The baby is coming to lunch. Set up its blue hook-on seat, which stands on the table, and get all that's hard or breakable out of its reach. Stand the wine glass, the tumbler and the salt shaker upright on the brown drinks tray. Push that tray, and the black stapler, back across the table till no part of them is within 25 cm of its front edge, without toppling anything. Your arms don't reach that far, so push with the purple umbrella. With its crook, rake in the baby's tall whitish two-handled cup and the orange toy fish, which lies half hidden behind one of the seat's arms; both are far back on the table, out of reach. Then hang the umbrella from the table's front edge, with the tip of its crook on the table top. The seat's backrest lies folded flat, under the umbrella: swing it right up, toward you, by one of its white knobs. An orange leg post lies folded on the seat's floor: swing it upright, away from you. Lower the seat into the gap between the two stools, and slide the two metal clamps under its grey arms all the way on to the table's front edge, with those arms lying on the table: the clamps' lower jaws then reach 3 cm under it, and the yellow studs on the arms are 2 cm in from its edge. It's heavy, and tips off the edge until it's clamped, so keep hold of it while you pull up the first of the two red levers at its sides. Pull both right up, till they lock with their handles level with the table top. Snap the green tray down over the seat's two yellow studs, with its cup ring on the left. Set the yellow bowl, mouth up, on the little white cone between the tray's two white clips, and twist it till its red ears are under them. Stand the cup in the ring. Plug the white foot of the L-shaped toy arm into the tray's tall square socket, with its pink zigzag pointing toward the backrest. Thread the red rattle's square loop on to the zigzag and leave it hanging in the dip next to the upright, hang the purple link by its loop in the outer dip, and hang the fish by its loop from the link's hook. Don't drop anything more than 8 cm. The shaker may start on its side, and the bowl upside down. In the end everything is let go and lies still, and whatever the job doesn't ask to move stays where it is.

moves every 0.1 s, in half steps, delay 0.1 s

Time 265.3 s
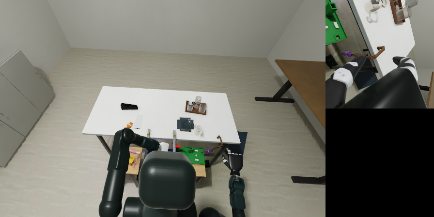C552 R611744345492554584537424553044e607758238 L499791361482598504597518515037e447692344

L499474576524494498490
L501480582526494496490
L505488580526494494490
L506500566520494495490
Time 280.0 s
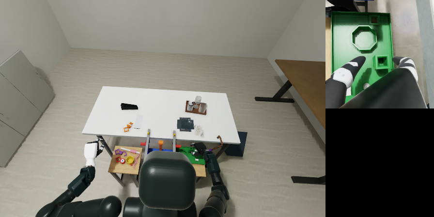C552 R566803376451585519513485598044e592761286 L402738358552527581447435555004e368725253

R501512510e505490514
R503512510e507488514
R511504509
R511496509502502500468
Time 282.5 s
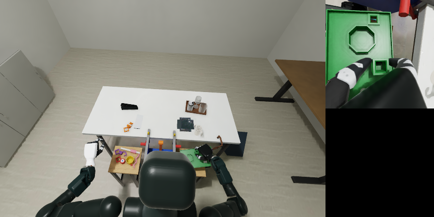C552 R568775356460587529490464593024e611753268 L402738358552526581447435555004e368725253

R487404449527488482490
R472400470529492488490
R461396489532496494490
R454408529526504506490
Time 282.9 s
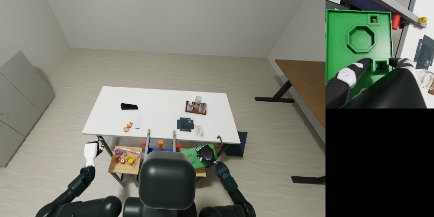C552 R564756348466584543479449583024e615749264 L402738358552526581447435555004e368725253

R448420564521510517490
R447444576511510521490
R447462574503508522490
R451472571501508520490
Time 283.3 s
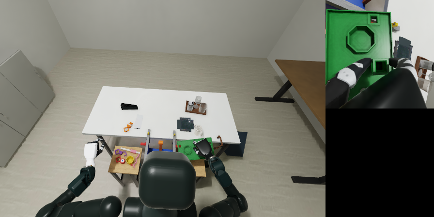C552 R557745359464577552489441580024e610752275 L402738358552526581447435555004e368725253

R446478570497508518490
R442486568493506516490
R440488566493504516490
R436492560491504515490
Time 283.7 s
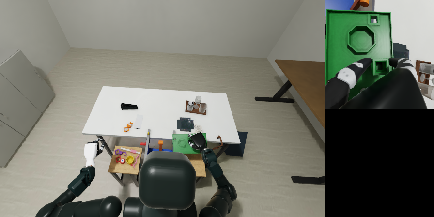C552 R549745371460576551499444583024e599754288 L402738358552526581447435555004e368725253

R434496556489504513490
R429496555487502513490
R425498549487502513490e414500560
R423498545487502511490e409502554
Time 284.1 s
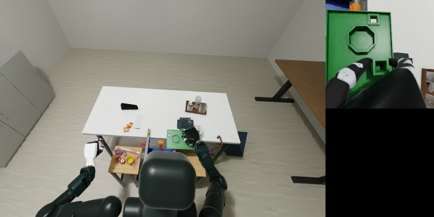C552 R539747382457578545506453588024e588754299 L402738358552526581447435555004e368725253

R412500538485500513490
R435494522491498509490
R437494520490498507490
R433502524486500507490e426490533
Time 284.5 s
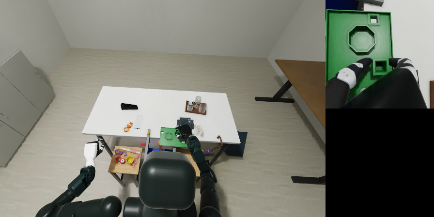C552 R527749388453580538509462592024e575754307 L402738358552526581447435555004e368725253

R426504529482500507490e416488536
R407502516482496507490
R410496508486494505490
R426494507490496503490
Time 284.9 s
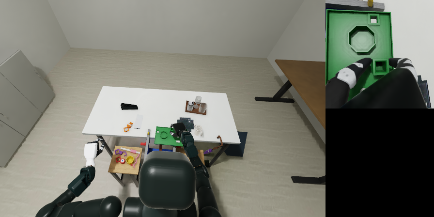C552 R517752392452583528512474596024e563752313 L402738358552526581447435555004e368725253

R444496508492496503490
R456494505492498503490e451490511
R464496502494498502490e452494507
R460496499494496502490
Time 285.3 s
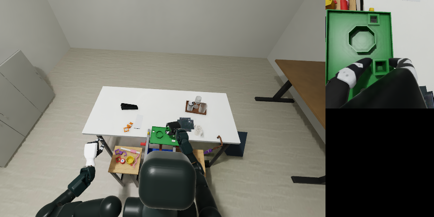C552 R509753394452584524513480597024e556749316 L402738358552526581447435555004e368725253

R462498496496496500490
R472494500498498500490
R476494502496498500490
R478496501
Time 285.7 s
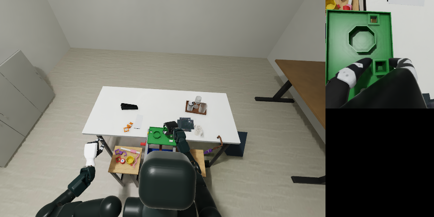C552 R504754394451585520511483598024e551748316 L402738358552526581447435555004e368725253

R478496501498498502490e470496502
R484496499e474498500
R482496495
R486496495
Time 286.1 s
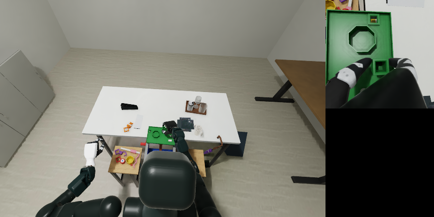C552 R503754395451585519512484598024e548747317 L402738358552526581447435555004e368725253

R494496496
R496496498
R494496498
R496496498
R498498498
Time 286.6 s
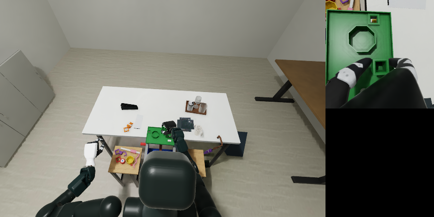C552 R502754395450585519511485598024e547747317 L402738358552526581447435555004e368725253

R500498500
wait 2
R488506503500496500490
R478512507500494502490
R483514509
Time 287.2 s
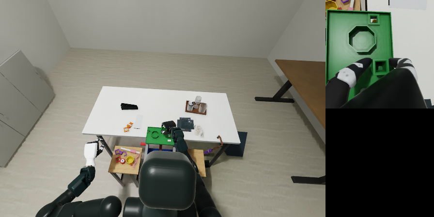C552 R501754395450585518510484598024e547747317 L402738358552526581447435555004e368725253

R491512509
R497512508
R497516508
R498522502
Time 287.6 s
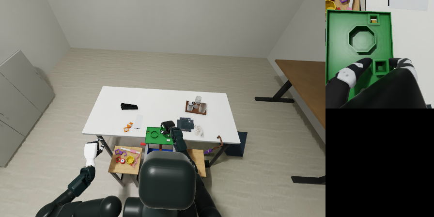C552 R499757397450585518509484598024e546747317 L402738358552526581447435555004e368725253

R498528498
R498524496
R500522498
R500524498
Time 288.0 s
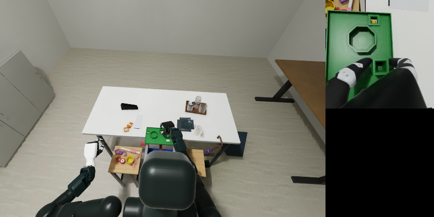C552 R499759397449584518508483598024e545748316 L402738358552526581447435555004e368725253

R498524500
R500528500
R500532498498500498490
R500538498
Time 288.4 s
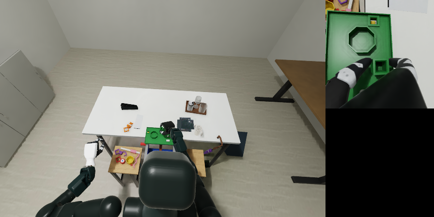C552 R499759397447583519508483598024e546749316 L402738358552526581447435555004e368725253

R500538498
R502522498
R502514498
R502512498
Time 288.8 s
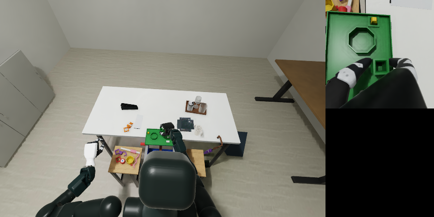C552 R498763397448583518508483598024e545750315 L402738358552526581447435555004e368725253

R502510498
R502510498
R502510498
R502508498
R502508500
R502508500
R502506498
R500504498
R500506498
R502506498
R502504498
R502504498
hold
R500502500500500498521
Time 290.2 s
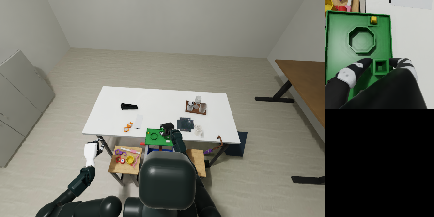C552 R498763397448583518508483598024e545750315 L402738358552526581447435555004e368725253

R500502500500500498521
R500500500500500500509
R498490502
R498490502
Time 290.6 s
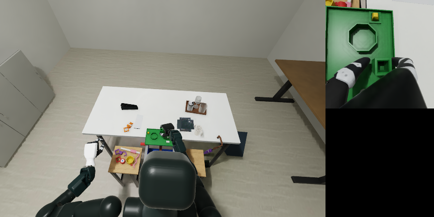C552 R499766397450585517508484598032e546750315 L402738358552526581447435555004e368725253

R498492502
R500472504
R504452504
R505436508502502502500
R505426510504504502500
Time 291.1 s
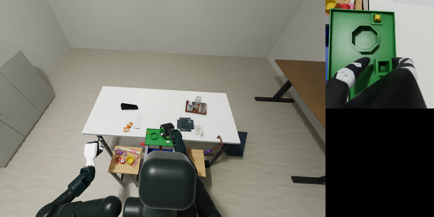C552 R499762396450585515507486599032e545749316 L402738358552526581447435555004e368725253

R503436508
R502446506
R504468506
R504484506
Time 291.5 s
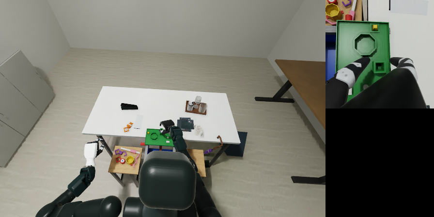C552 R498752396449585516507485599032e545745318 L402738358552526581447435555004e368725253

R504494504
R504498504
R504498504
R504498502
hold
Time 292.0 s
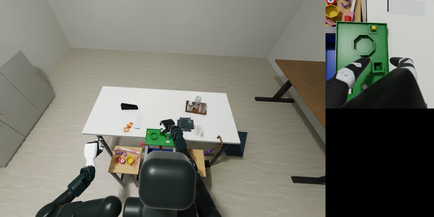C552 R498751397449584517508485598032e545744319 L402738358552526581447435555004e368725253

hold
hold
hold
R527504486504502498500 L508518501495504508540
R554506474508506495500 L514534501491510519540
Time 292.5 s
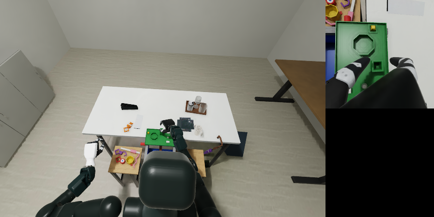C552 R499750396449584518508484598033e546745319 L402738358552527581448434555012e368725253

R545512481504506498500 L512526501493508512540
R551516479502506498500 L510524501493508512540
R560510472506508496500 L516528499491510519527
R570506465510508495500 L516532499489512523511
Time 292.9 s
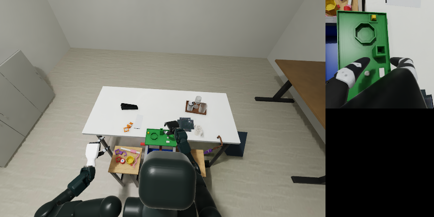C552 R508750393451584524512479597033e552750315 L404743358553536577458432561068e367723254

R551512477504506498500 L510520501493508514500e500504502
R553516477504506496500 L508520501493508514500e502508500
R562512472506508496500 L512524501493510516500
R570508465508508495500 L514530501491510521500
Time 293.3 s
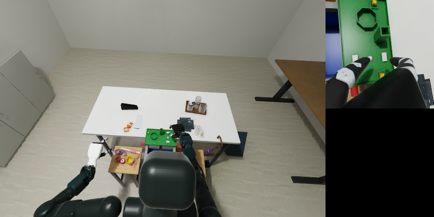C552 R518750388454584530515474595033e559755310 L407749358553548570471432567073e366722255

R578512465508510495500 L514530501491510523500
R578512465508510495500e539532453 L516530499489510523500
R578514465508510493500e539530453 L514528501489510523500e503508508
R572514463508508493500 L518528501491512523500e504516506
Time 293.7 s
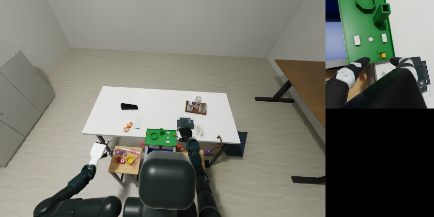C552 R532749382458582539521467592033e566760303 L410755357549561562487434574073e366721258

R572512461508506493500 L520526501493512518500
R572510463508506493500 L522526501493510518500
R572510463508508493500 L522530501491510523500
R572512463508508493500 L522530501491510523500e509526509
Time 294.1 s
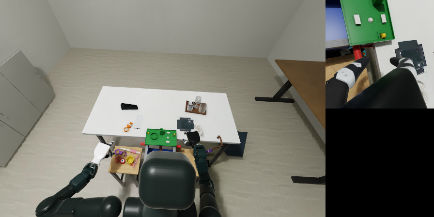C552 R545750375463580547526461588033e574764294 L413761357544571555503438578073e367723260

R572512463508506493500 L522526501493512522500e510534505
R572512461508506493500 L524526500495510518500
R572512461508508493500 L522528501493508520500
R570512461508508493500 L524528502493508522500
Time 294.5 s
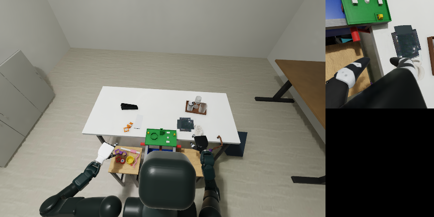C552 R559750369468577554530454584033e582767285 L416768356534581548518444581073e368727261

R570512461506506494500 L528532500493510522500e517542513
R569514459506506494500 L528530502495508522500e523552511
R570512461505508492500 L528532500495506520500
R569514459505508492500 L530532502495506520500
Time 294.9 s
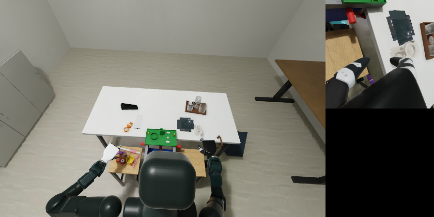C552 R572750363473574561534448578033e589768273 L419776356521588542532453582073e371733265

R568514461506506494500 L532536500493506522500
R570516461506506494500 L534536500493506522500e531552520
R540516473 L526518500497504512500e526546506
R540516471500504496500 L528522500497502510500
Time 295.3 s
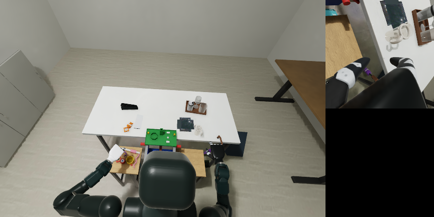C552 R586749357479571568536441573033e594768262 L423783355507593537542463583073e374739269

R552510471504504498500 L520530503497500520500
R566508466508508495500 L530538500495502522500
R542514473502504496500 L530524498495502512500e529536514
R534516474500502496500e517490459 L528522500495500510500e533538514
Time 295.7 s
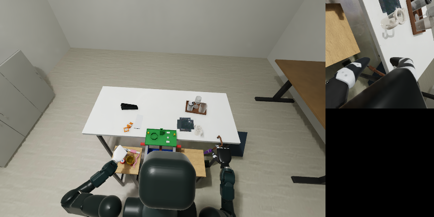C552 R596750352484568572538437568033e597767254 L426789355494594535545472584074e379746272

R540508475504504496500 L522526501497498514500
R544506475504504496500 L524528500497498514500
R537510478502502498500 L522526499495498512500
R525510482 L516520501497498510500
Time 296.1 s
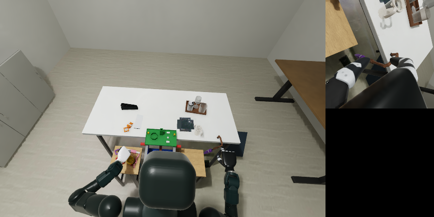C552 R603750348487565574539434564033e599766247 L429794354484593532546478586074e385753274

R519508487500502498500 L512514503499500508500
R515504489 L512512501498500506500
R511504491502500500500 L510512501498498506500
R511502491 L508510501498498506500
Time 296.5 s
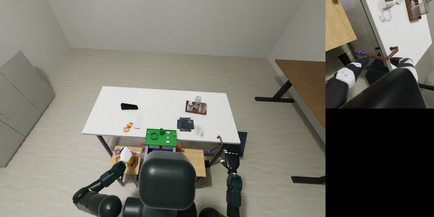C552 R608751346489565575540433563033e600765244 L431796355479593531546482587074e388756276

R509504491502500500500 L508510501496500506500
R510502493 L508510501
R508504493 L508508501498500504500
R504504496 L504506500
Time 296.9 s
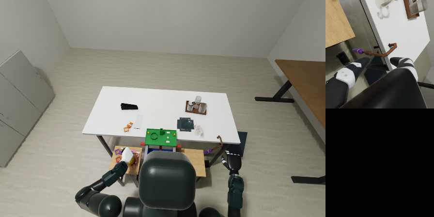C552 R611751345490564576540433562033e600764242 L432798354476592529546484588074e390757277

L504502502
R496500498
R496500498
R496500500
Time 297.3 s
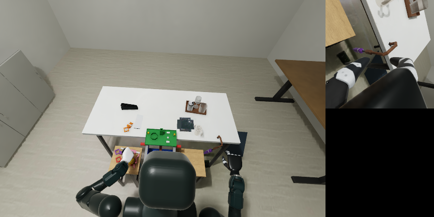C552 R611751344490564576540433562033e600764241 L432799354475592529546485588074e391758278

hold
hold
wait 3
L506516498499496510500
L514530497495492520500
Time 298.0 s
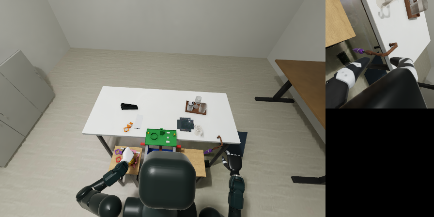C552 R611751344490564576540433562033e600764241 L432799355472592529545486588074e392759279

L530544494491490523500
L534546498491490523500
L526530500493496512500
L516528501496500504500
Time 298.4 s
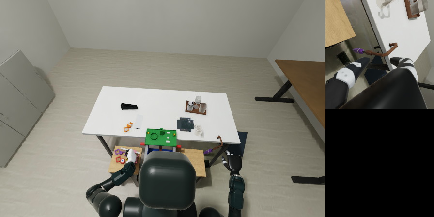C552 R611751344490564576540433562033e600764241 L435807354456587522541498591074e401765282

L500530502
L496534500498498502500e517514485
L498524498e517514485
L498524494
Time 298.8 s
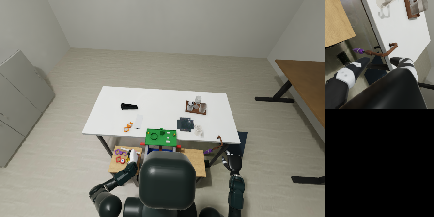C552 R611751344490564576540433562033e600764241 L436811355454586522541499591074e405767283

L494518498
L494518498
L496516500
L496516500
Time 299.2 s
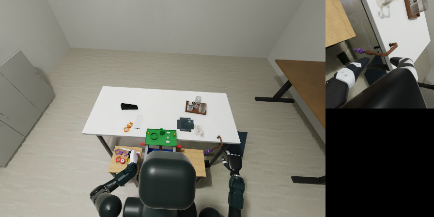C552 R611751344490564576540433562033e600764241 L435815355453586521542500591074e406768281

L496516500
L496512498500498498469
L498506498500498498469
L500502498500498498489
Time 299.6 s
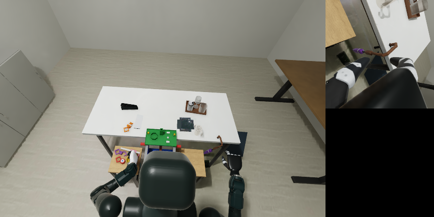C552 R611751344490564576540433562033e600764241 L435817355453586521541500591061e406768281

L500502498500498498491
L500502498500498498491
L500502498500500498491
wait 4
R494488500508498503500 L502476494
R486476503514496507500 L503452488500500502490
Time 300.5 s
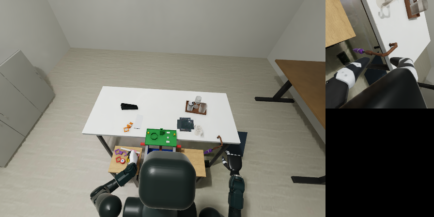C552 R611751344489563577540432562033e600764241 L435817355454586520540500592061e406768281

R484462503521494509500 L507432491504502500490
R478454505525492512500 L512424499508506497490
R482458503523492513500 L515420511514516497490
R484464503519494511500 L517420521518524495490
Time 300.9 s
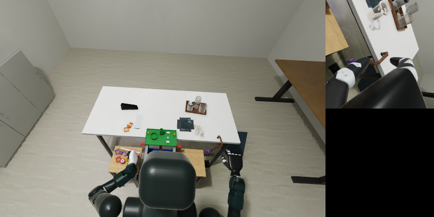C552 R608743345482551584541427554033e599765241 L436806352455586523543499590061e403766281

R490472503514496507500 L513430521516522495490
R490478505512496505500 L513430521514522497490
R492480503510496505500 L522426523516526499490
R494484502508498505500 L522428525516524499490
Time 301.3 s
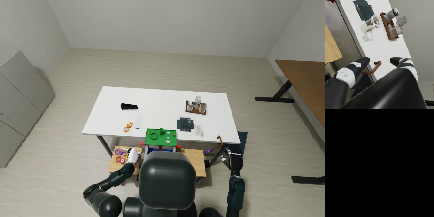C552 R605738345476542588543424548033e597766243 L440795355463585536556489582061e397762283

R498492502 L524430525514522499490
L526428526516524501490
L528430528516524501490e473454544
L532432528514524501490e473448550
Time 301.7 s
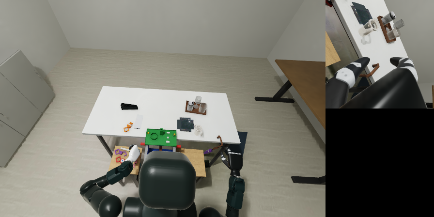C552 R605736345475539589544423546033e597767243 L445783359471582549568482571061e393756287

L536430530516528503490
L538432528516526501490
L540438527512524503490
L548442529510526503490e496448560
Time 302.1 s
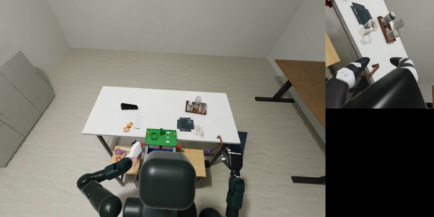C552 R605736345475539589544423546033e596767243 L451772364480578559579477557061e389748295

L548444529510526503490e496444560
L550448529510524505490
L558452528508526503490
L564456526506528504490
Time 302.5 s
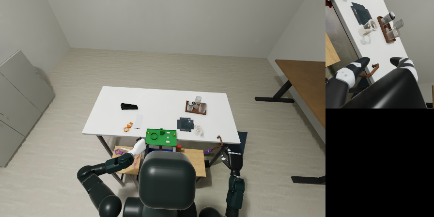C552 R605736345475539589544423546033e596767243 L461764368490575565588476541061e390740305

L570462525506526504490e524448567
L574468523504526504490e529442570
L574468523502528506490
L576474525501526508490
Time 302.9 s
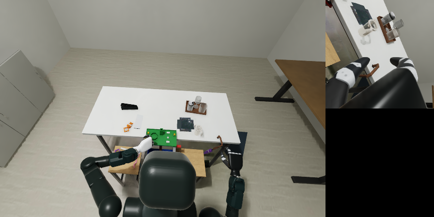C552 R605736345475539589544423546033e596767243 L475760371500575566595478524061e394733316

L578482525499522508490
L580486521498522506490e552446563
L553488513500516504490e531444546
L549490519501514508490
